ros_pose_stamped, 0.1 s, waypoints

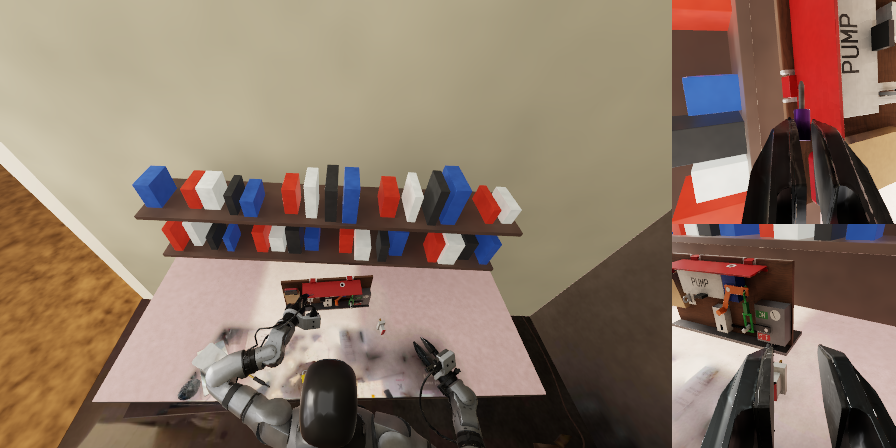R 236 -267 183, 85 53 -4, 53 -85 -1, 23. L 358 113 205, 89 -29 -34, -34 4 -94, 8. Camera -69 12 1021, 70 1 -72, 4 -100 3
right_pose: {position: {x: 0.2356, y: -0.2666, z: 0.1831}, orientation: {x: -0.694, y: -0.196, z: -0.665, w: 0.195}}
right_gripper: {position: 0.0234}
left_pose: {position: {x: 0.3577, y: 0.1131, z: 0.2053}, orientation: {x: -0.502, y: 0.645, z: -0.478, w: 0.322}}
left_gripper: {position: 0.0082}

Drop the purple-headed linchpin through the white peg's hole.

right_pose: {position: {x: 0.2356, y: -0.2664, z: 0.1834}, orientation: {x: -0.696, y: -0.194, z: -0.664, w: 0.194}}
right_gripper: {position: 0.0244}
left_pose: {position: {x: 0.3522, y: 0.0934, z: 0.2036}, orientation: {x: -0.464, y: 0.685, z: -0.460, w: 0.322}}
left_gripper: {position: 0.0000}
